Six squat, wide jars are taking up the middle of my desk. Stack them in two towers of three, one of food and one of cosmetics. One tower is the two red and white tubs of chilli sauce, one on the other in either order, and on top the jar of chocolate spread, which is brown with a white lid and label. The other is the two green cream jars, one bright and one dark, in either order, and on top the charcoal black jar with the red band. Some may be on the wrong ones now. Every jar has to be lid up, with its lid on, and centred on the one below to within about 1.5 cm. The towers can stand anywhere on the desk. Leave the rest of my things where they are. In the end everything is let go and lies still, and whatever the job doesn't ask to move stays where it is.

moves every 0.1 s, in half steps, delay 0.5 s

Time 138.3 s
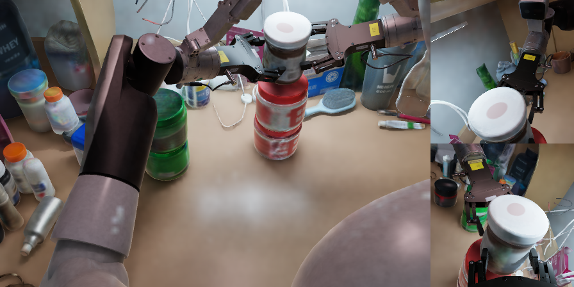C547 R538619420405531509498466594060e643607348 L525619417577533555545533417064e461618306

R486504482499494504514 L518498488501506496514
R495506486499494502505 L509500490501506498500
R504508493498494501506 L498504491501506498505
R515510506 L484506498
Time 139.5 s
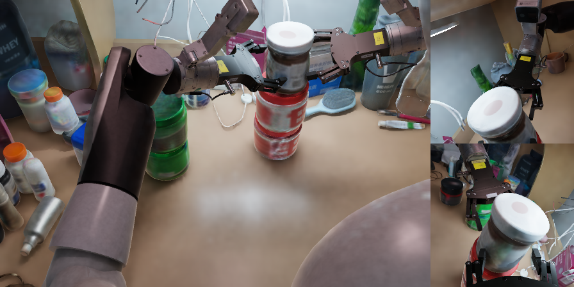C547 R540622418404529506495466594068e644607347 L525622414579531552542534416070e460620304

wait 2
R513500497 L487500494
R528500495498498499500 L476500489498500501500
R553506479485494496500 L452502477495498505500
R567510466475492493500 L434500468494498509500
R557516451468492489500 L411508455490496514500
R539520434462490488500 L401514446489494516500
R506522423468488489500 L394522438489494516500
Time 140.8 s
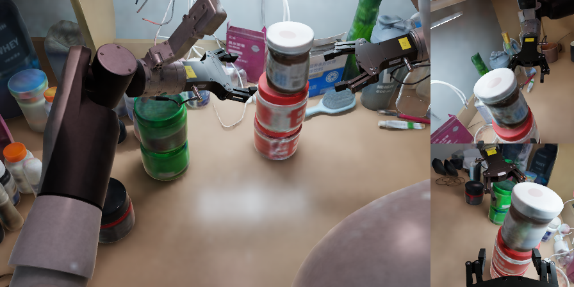C547 R551624408406533492487486598068e650604344 L509622406576540551541532415070e450618296

R423524433489494493500e483512510 L395550428492494512500
R414522435493496494500 L400552425494494509500
R407524439497496497500 L400552425494492509500
R398530439499496496500 L402556426493492511500
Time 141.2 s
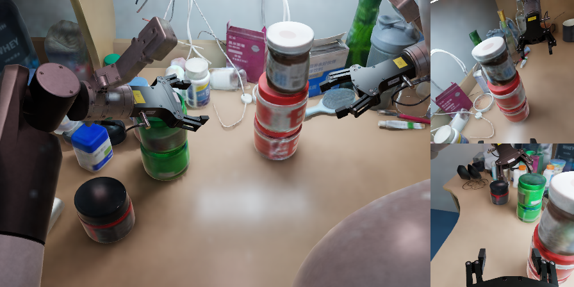C547 R547628393409536478479507598068e651604342 L488627392570549551541530414070e439614282

R393532444504498495500 L401558428493492511500e480454430
R388534447507500498500 L406560435495490509500e483454440
R385538452509500496500 L409564438495490509500
R385546458514500495500 L424564444495490509500
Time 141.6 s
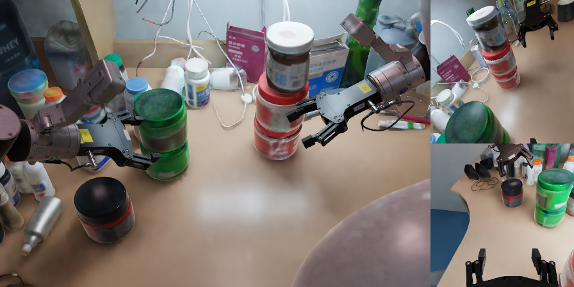C547 R530634381412539474478514596068e646607344 L467636378564556552543531415070e431608265

R384546469519502497500e409550500 L432560454495488509500
R388554478521504498500e408548494 L443560464496490507500
R389558480523506498500 L452558472498490508500
R399566491528506497500 L467556483500488506500
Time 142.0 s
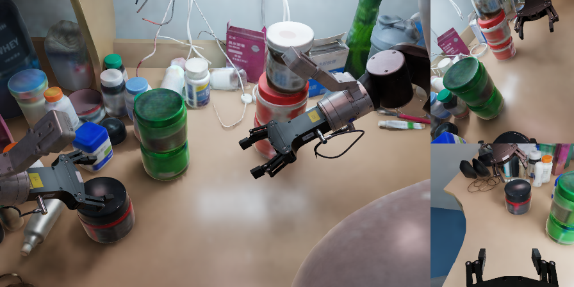C547 R509642371413544476479512597068e635616348 L447647364557561555545532417070e428600252

R401564498532506498500 L478556490500488506500
R417560509530508498500 L490550497498490506500
R429554508528506497500 L500542506499492504500
R454538510521504498500 L508530508
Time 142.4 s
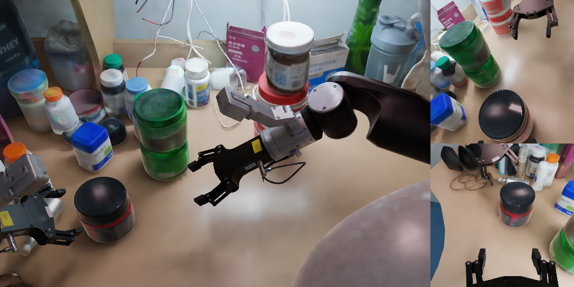C547 R486653367414550486482497598068e617624348 L434658357549565558549534420070e427597246

R470524504513502499500 L509522505500496500500
R486512507506502500500 L505510504
R496504501 L506508500
L502506499
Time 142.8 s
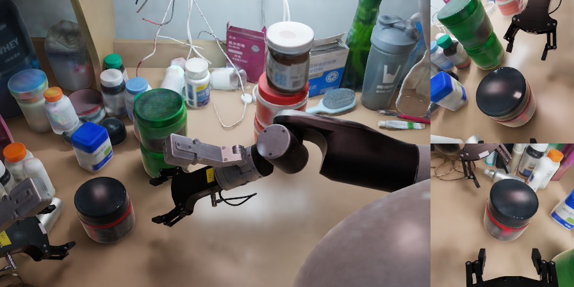C547 R467666369415552503487475596068e601628347 L429667356541567562554537425070e428597245

L502504499
L504504499
L504504499
L502504499
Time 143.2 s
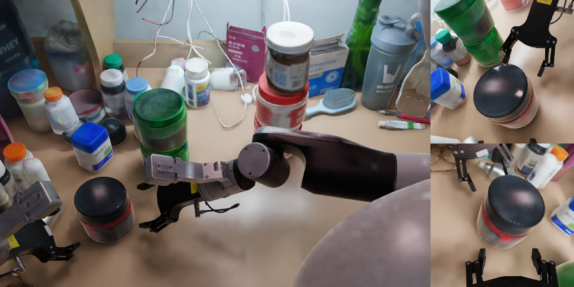C547 R462671369415553508488467594068e595629346 L430670357539567563556538426070e429599245

L502504499
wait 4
R490504499 L509504506
R480506497 L517508513
R469506494 L528506520
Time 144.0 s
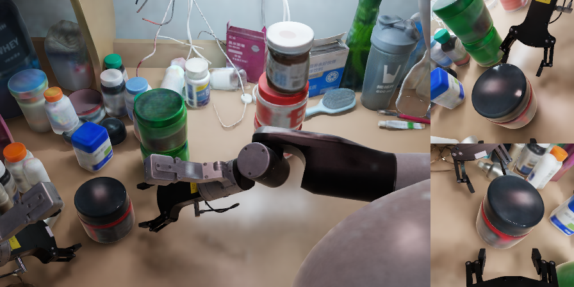C547 R462671370415553508489467594068e595629346 L430670357539567563556538426070e429600245

R463506492 L531504525
R469504494 L525500521
R479500494 L517498515
R488500497 L509496506
R491500494 L507496504
R491502494 L508498502
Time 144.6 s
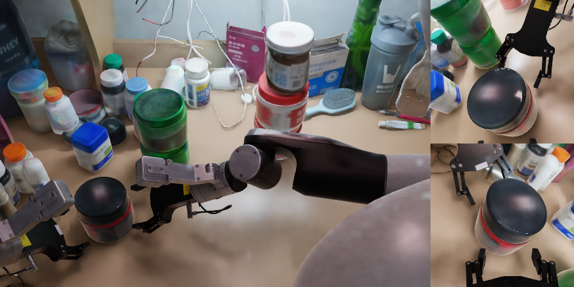C547 R458672369416553509489467594068e591629345 L434672359539567563556537426070e429602246

R494502492 L506500500
R494502490500500500494 L506498500500502500494
R492500490500500500494 L509498498500502500494
R491498487498498499488e494492507 L511496499500502500489
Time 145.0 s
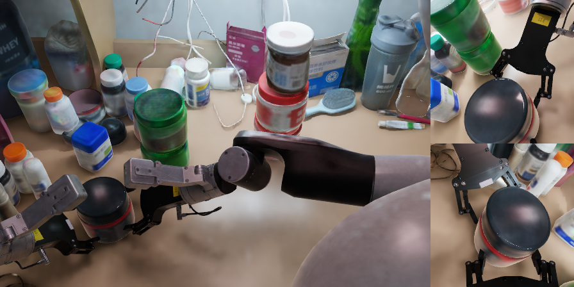C547 R454672369415553509489467594068e587628345 L437672362539567563556537426070e430603247

R490498485498498499489e495490509 L515496500500502500490
R492486485500498500490 L518484501502504499492
R492476483499496502491 L520474501503504497494
R490448483499496504492 L522448502501504496495
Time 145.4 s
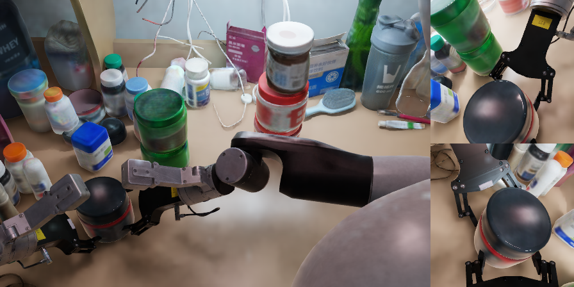C547 R453672369416553510490466594068e586628345 L437672362538567563556538426068e430603247

R488424482499496504493 L522426504501506496500
R489394487498496506494 L523402508504506499506
R491380489498496506495 L526388511504506499500
R494370492500496506505 L529382516503508497500e492478498
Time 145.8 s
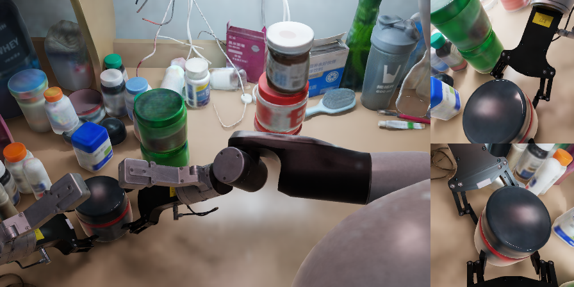C547 R453672369417554511490467594064e586627346 L437672362536568563556538427063e429602246

R498370493500498506500 L533382517503508497500e496490505
R506372500500498506500 L541384524505508497500
R512374503500498508500 L547386527505510497500
R523382515502498509500 L558392539505512497500
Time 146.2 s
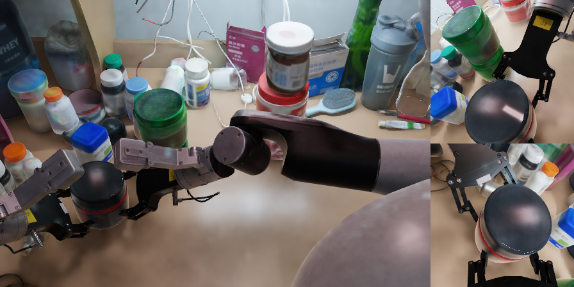C547 R454659370418556511491467594062e587624349 L437658362537569563557537427062e427596245

R533392523502500507500 L568402547505512497500
R546418537501502504500 L583424562505514497500
R551436547501502504500 L590444572505514497500
R550464561501502504500 L589470584504514495500
